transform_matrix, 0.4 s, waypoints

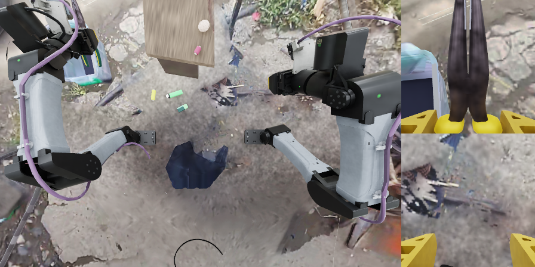R 200 -261 244, 41 10 -91, 24 -97 1, 52. L 359 381 215, 73 4 -68, -1 -100 -6, 41. Camera 47 -6 725, -4 0 -100, -1 -100 0
right matrix: 0.880 0.243 0.408 0.200 0.223 -0.970 0.097 -0.261 0.419 0.006 -0.908 0.244; gripper: 0.052
left matrix: 0.685 -0.008 0.729 0.359 -0.051 -0.998 0.037 0.381 0.727 -0.062 -0.684 0.215; gripper: 0.041

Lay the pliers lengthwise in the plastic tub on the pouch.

right matrix: 0.880 0.243 0.407 0.200 0.223 -0.970 0.097 -0.261 0.419 0.006 -0.908 0.245; gripper: 0.053
left matrix: 0.595 0.549 0.587 0.367 0.451 -0.833 0.321 0.499 0.665 0.074 -0.743 0.197; gripper: 0.000
